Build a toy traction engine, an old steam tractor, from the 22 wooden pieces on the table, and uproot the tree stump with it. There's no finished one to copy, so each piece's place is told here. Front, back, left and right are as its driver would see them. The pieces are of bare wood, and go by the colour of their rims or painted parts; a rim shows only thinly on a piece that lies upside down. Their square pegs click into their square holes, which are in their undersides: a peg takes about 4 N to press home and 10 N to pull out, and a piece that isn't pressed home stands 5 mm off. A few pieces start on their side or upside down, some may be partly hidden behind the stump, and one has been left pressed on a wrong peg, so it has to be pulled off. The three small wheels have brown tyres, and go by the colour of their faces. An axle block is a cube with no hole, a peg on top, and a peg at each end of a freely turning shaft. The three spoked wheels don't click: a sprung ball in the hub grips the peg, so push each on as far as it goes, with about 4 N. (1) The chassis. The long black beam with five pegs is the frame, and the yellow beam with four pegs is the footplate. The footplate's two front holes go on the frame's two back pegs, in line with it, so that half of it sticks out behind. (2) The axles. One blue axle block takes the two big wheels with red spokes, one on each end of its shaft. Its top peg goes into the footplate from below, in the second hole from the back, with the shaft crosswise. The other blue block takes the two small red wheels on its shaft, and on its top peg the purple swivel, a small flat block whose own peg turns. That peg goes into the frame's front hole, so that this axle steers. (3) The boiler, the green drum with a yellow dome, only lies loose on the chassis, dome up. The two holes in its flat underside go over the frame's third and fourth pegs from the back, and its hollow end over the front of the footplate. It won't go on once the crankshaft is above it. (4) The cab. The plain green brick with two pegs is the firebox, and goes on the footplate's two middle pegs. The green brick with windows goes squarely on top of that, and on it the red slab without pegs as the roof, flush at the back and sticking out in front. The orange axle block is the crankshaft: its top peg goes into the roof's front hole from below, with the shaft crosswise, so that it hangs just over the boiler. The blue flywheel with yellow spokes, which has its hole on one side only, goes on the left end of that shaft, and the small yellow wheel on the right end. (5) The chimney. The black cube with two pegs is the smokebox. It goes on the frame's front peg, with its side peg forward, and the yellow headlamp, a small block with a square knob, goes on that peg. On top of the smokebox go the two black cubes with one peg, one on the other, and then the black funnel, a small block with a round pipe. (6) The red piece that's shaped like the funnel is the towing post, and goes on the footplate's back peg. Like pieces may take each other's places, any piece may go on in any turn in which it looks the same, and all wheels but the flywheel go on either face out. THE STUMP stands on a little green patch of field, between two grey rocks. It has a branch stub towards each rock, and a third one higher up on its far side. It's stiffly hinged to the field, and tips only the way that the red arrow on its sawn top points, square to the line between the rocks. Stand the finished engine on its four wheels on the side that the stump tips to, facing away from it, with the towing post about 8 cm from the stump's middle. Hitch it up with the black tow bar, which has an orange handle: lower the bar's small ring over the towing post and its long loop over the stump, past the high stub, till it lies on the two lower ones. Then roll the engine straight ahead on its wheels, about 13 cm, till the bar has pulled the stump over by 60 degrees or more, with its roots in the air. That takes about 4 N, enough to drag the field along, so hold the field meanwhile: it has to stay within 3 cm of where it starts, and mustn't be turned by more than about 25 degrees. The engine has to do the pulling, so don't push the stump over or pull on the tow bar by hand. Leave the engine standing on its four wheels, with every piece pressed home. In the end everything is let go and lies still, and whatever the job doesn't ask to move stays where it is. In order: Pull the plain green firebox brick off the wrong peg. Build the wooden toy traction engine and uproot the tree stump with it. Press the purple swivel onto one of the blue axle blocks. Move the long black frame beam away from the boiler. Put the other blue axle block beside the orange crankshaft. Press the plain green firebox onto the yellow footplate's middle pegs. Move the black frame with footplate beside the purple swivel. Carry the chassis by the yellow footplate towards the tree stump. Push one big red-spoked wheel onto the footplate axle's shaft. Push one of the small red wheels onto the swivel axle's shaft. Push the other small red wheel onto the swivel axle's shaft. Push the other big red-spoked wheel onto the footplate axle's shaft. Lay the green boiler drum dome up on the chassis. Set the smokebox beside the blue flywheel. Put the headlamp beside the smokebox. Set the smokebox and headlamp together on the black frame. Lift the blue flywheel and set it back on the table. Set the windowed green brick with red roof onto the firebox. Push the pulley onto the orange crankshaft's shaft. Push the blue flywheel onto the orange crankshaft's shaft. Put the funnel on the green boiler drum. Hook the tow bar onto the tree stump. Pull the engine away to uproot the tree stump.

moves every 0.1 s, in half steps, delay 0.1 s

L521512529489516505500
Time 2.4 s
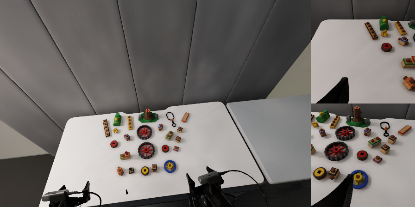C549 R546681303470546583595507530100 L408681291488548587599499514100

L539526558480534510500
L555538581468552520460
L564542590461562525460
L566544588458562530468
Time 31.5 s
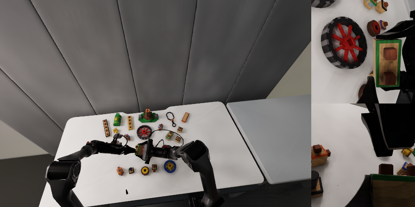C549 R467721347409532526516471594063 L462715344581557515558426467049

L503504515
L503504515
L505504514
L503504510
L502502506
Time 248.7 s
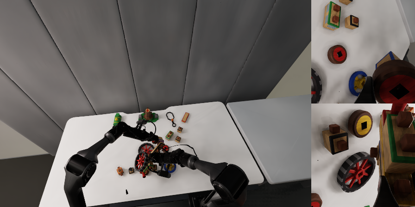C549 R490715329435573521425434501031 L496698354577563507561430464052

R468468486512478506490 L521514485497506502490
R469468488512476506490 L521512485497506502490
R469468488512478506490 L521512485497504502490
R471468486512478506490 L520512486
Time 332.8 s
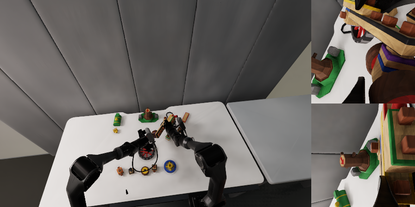C549 R515714389475556579541580456031 L490716367549559564546545423067

hold
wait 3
L493494487
L486488473498502501500
L476478463
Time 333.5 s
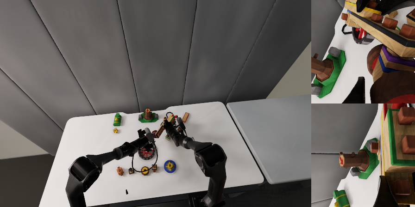C549 R515714389475557579542579456031 L490714366550559564546545423067

L470472458
L466454436508510504500
L467440416516518508500
L467424398540536515532
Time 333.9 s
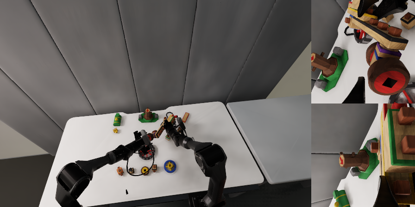C549 R515714389475557579542580456031 L485707358551557564544547424067

L466410394562552522532
L469408392579564527518
L473410394584568531500
R490464485496498505490 L473414394585566530500
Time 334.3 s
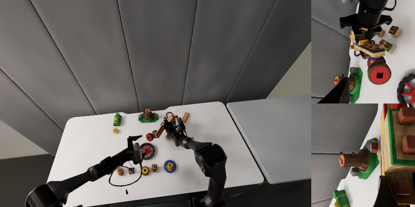C549 R515714389475557579542580456031 L480691341565540564517575436098

R479428473493494507490 L472418392588564531500
R463396445482490516490 L473416387584558528500
R454376425475486523490 L474416381580552526500
R445388399464478533490 L476430397560538519500
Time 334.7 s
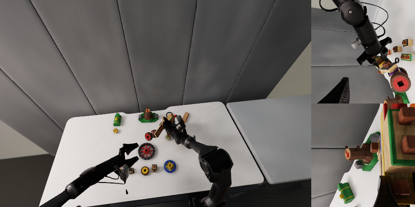C549 R512704384471561574540578452031 L475674323582520554488598482098

R440408381456470539490 L480446416541526513500
R430430368451462545490 L486476453519512509500
R430444363449460546490 L492496481505502507500
R428458362450458548490 L496506501
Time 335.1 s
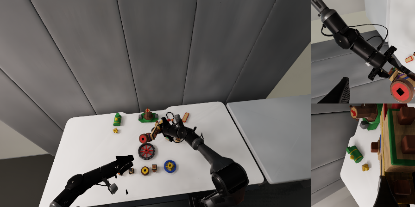C549 R503690367448567552532572439031 L472664309589513544481598509098

R427464360449458549490 L496508508
R426482359446458548490 L495508511
R427496353443456548490 L495508511
R439516374450462540490 L497506510
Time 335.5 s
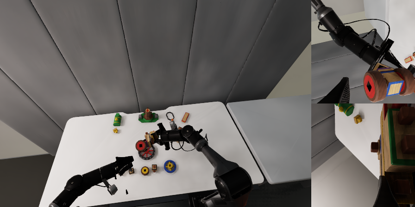C549 R492685347424561522529563428031 L472664309589514544480598509098

R450532396457468533490 L497504507
R468526432472480523490 L498504504
R481512457480488514490
R489498471488492511490
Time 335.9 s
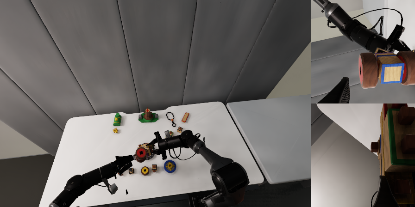C549 R486690336415552503530554421031 L471665310588514545480598508098

R489494474489494508490
R490494473489494508490
R490496473489494508490
R493496476490494507490
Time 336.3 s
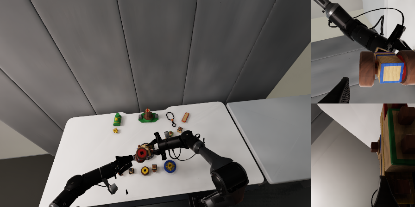C549 R486689335414551502530553421031 L471665310588515545480598508098

R494498485493496505490
R497500492
hold
hold
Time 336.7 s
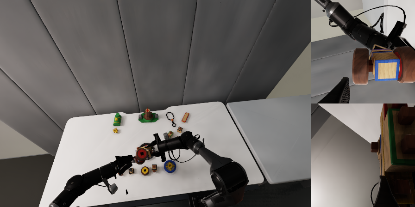C549 R485689332412548498530551419031 L471665310588515545480598508098

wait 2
L515496507503502500500
L528494515504504502500
L536494523506502501500
L539496531
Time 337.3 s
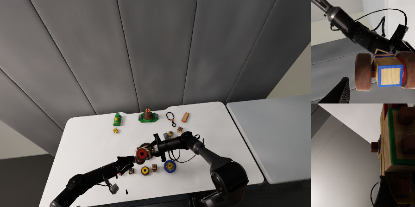C549 R485689332412548498530551420031 L474665310589514543479597510098

L539500531
L540502533
L534502527
L529500523
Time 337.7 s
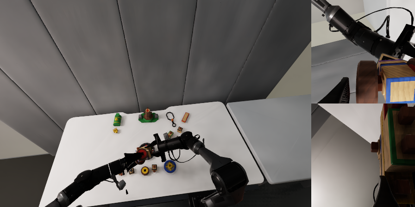C549 R485689332412548498530551420031 L480665314589514543480597511098

L517500517
L508496511
L505498507
L505498507
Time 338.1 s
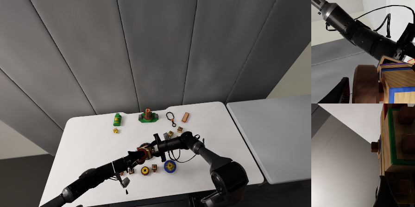C549 R485689332412548498530551420031 L483666315589514543479597510098

L503498508
L503498508
L503498505501500502470
L501500502501500502470
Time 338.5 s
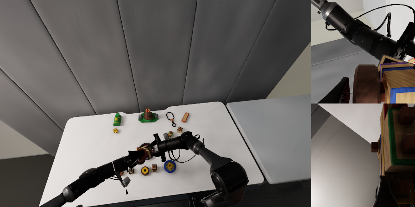C549 R485689332412548498530551420031 L483666316589514544479597510092

L500500500500500500483
L502498499500502500493
L502498499500502500493
L502498499500500500493
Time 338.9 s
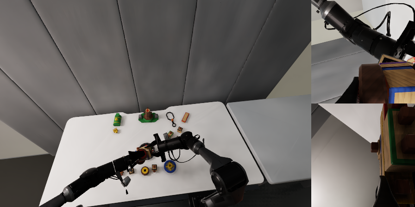C549 R485689332412548498530551419031 L483666316588515544478597510076

hold
hold
hold
hold
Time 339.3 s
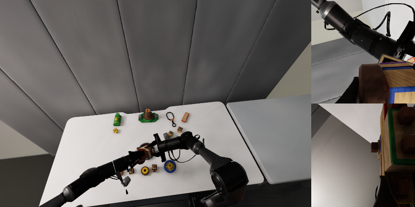C549 R485689332412548498530551419031 L483666316588515544478597510076

L499500498479496488508
L500500497457494477500
L500500497441490469500
L500500497434490466500
L499500498434490466500
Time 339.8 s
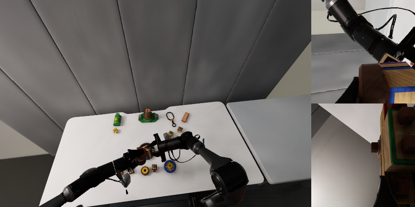C549 R485689332412548498530551419031 L483666316588515545489599489076

L499500498435490468500
L499498498437490466500
L499498498438490468500
L499500498438490468500
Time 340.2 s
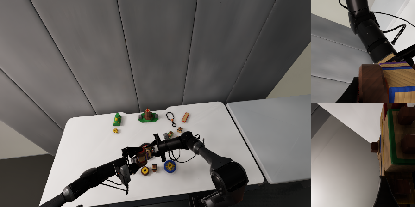C549 R485689332412548498530551419031 L484666316588515545508589455076

L497500500437490466500
L497500500437490466500
L497500500435488468500
L497500500457492477500
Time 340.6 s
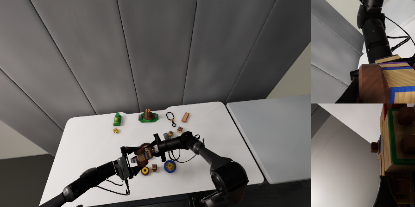C549 R485689332412548498530551419031 L484666316588515545525565429076

L497500500477496489500
L497500500492498496500
hold
hold
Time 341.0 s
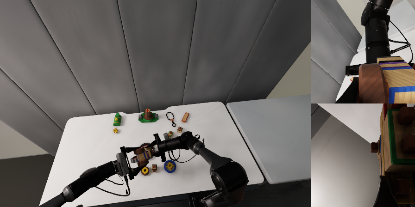C549 R485689332412548498530551419031 L484666316588515545531553421076

hold
hold
hold
L497500500500500500520
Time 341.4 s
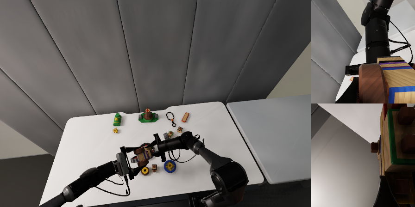C549 R485689332412548498530551419031 L484666316588515545532552421076

L497500500500500500520
L497500500500500500510
R502498503
R502500503
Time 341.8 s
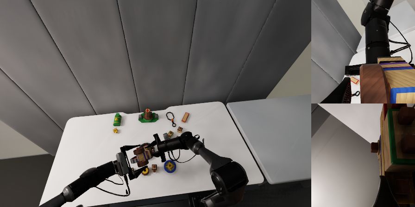C549 R485689332412548498530551419031 L484666316588515545532552421095

hold
hold
hold
hold
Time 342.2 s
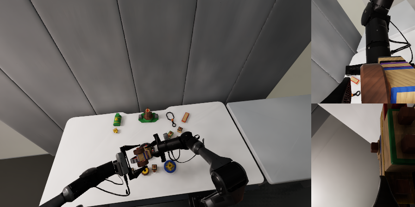C549 R485689332412548498530551419031 L484666316588515545532552421095

hold
L486498490
L473496483
L456496473
L445496468
L432498477497494500500
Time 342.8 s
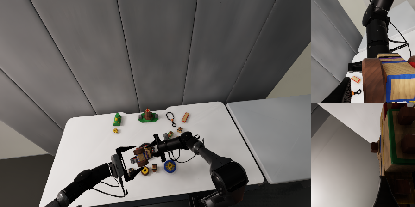C549 R485689332412548498530551419031 L478664314588514546533552421095

L424502486498486501500
L410512505498472501460
L402518521498462501460
L387530541494440499469
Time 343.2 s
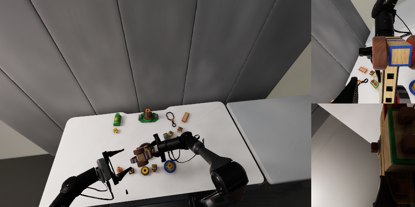C549 R485689332412548498530551419031 L464664313582513556542553426071

L375538555493422497488
R520500532500508497490 L392542552492426499500
R540502563502516496490 L404542549490430500500
R563504605507534493490 L423546543476440505500
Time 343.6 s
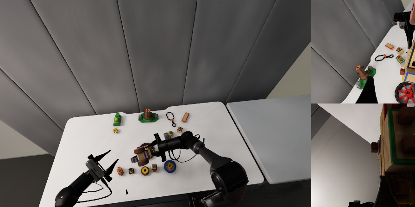C549 R486689334413549500529551419031 L447669319557514581566551445050

R577504629509550489490 L427554539462446512500
R586504645512564486490 L442572549438450517500
R563502605507548490490 L465556540450466516500
R564498607509554489490 L477574543435472519500
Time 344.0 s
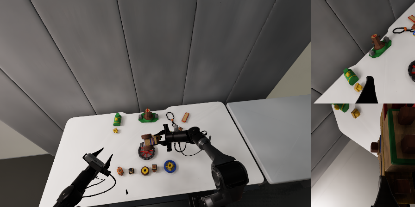C549 R498690353418553523511554417031 L437676326531533589578545456050

R570496619510560490490 L502588548424478517500
R585496640511572487490 L524602551413484520500
R599494656513574488490 L548610547414490517500
R603494658512572489490 L561610545420494515500
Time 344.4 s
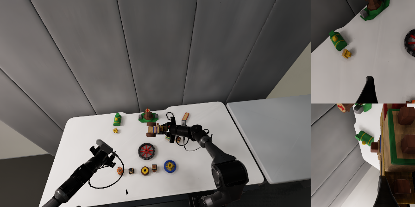C549 R509691371434556549490559420031 L438690335516569571580533450050

R590494633511554492490 L579612542426498513500
R575492609510538493490 L593610541434502510500
R546490565508522497490 L609612540441504507500
R524490534504512499490 L617612537449506507500
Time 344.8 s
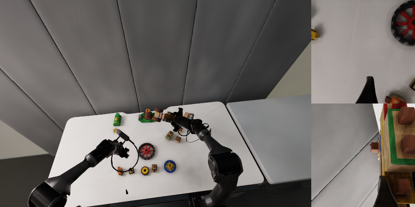C549 R521692391452557567473563427031 L451707345509592538580516443050

R513490515504506499490 L626610535457506506500
R510488510504506499490 L626606533465506503500
R509486509504506499490 L611590524474506501500
R509486509503504498490 L590574517480506500500
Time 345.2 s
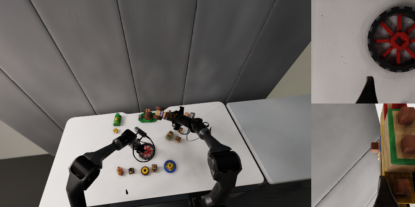C549 R523693393453556568471563428031 L471725353507598518579505439050

R507488507 L554544503488504501500
R505490507 L527522496493502500500
R505494504 L510508490494502502500
R503496500 L506504491
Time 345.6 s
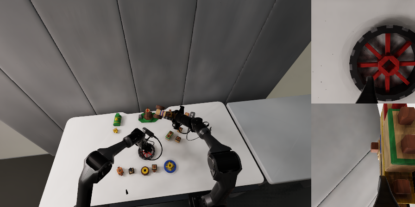C549 R523692394454556569470563429031 L479732355508599514578502437050

L505506489
L505508489
L504506492
L504504495
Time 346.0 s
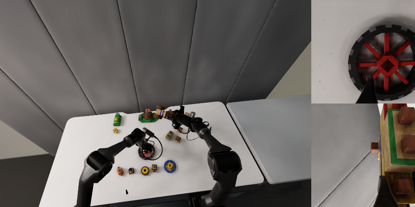C549 R523692394455556569470564429031 L479732355508599512578501437050

hold
hold
hold
hold
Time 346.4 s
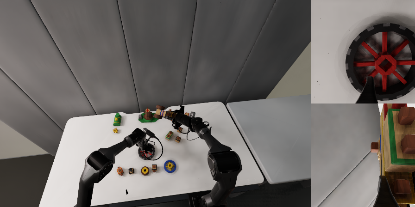C549 R523691394455556569471564429031 L480733354508599511578501437050

hold
L500518503
L499534508
L500550510
L501556512
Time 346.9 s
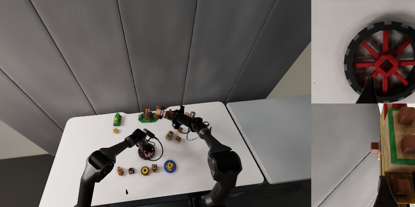C549 R523691394455556569471564429031 L480736354507599510578501437050

L500548514
L498538511
L496524508
L496512508
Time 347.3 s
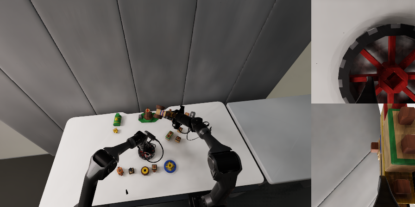C549 R523691394455556569471564429031 L481743355507599510577500437050

L493506507
L492504506
L492504506
L493504505
L493504505502500499460
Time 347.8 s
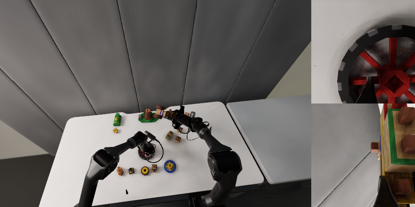C549 R523691394455556569471564429031 L481744355507599510577500437050

L493504505502500499460
L494504502503500500465
L496504498501500502471
L496504498498500501470
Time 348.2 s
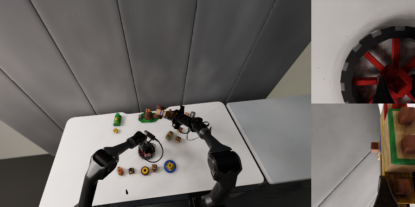C549 R523691394455556569471564429031 L481744356509599511578500437030

L496504498498500501470
L496504498
L496504498
L496504498
L496504498
L499504498
L499504498
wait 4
R492510464503488490490 L502482496
R481520428503474480490 L504462495
R476528401508458467490 L460434482490480493490
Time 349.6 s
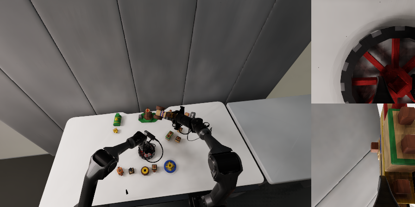C549 R524692391455557569474565429031 L480744356508599511578500437030

R473532394513448459490 L421406468480458482490
R473532397519438454490 L417388463468430469490
R476532404521436453490 L435382468463410458490
R478530410522436452490 L471392469458402451490
